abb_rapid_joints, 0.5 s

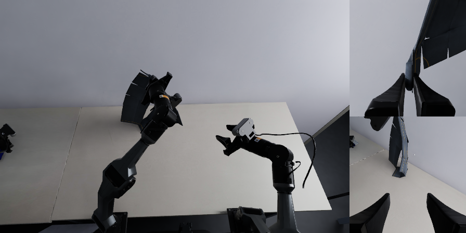R joints -8 58 -68 48 65 -55, 267 -188 392, 65 59 -48, 67 -74 -1, 60. L joints -46 114 -131 63 66 79, 472 86 483, 96 19 -22, -29 70 -66, 11. Camera -109 21 1079, 56 -2 -83, -3 -100 0
T_ROB_R: MoveAbsJ [-8.0,58.4,-67.6,47.9,64.6,-55.0], vmax, fine, tool0;
T_ROB_R: g_MoveTo 59.6;
T_ROB_L: MoveAbsJ [-45.7,114.2,-131.3,62.9,66.4,79.1], vmax, fine, tool0;
T_ROB_L: g_MoveTo 11.5;

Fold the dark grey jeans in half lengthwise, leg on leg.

T_ROB_R: g_MoveTo 60.4;
T_ROB_L: MoveAbsJ [-45.7,112.9,-130.8,63.5,65.9,78.4], vmax, fine, tool0;
T_ROB_L: g_MoveTo 0.0;
